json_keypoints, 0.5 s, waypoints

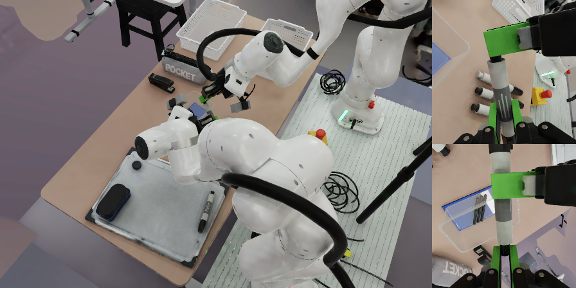R 471 32 173, 55 24 -80, 28 85 44, 13. L 412 78 131, -20 -83 -52, -61 -30 73, 19. Camera 50 710 1151, 26 -46 -85, -87 -49 0
{"right": {"points": [405.1, 2.8, 269.6, 466.1, 17.7, 166.1, 475.1, 45.5, 180.5]}, "left": {"points": [435.7, 178.5, 192.8, 399.9, 72.6, 145.1, 423.7, 84.3, 116.9]}}

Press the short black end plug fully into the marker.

{"right": {"points": [401.3, 5.5, 268.1, 463.9, 25.8, 167.2, 469.4, 42.9, 176.1]}, "left": {"points": [436.7, 177.7, 193.6, 406.9, 74.5, 139.2, 419.2, 80.5, 124.7]}}
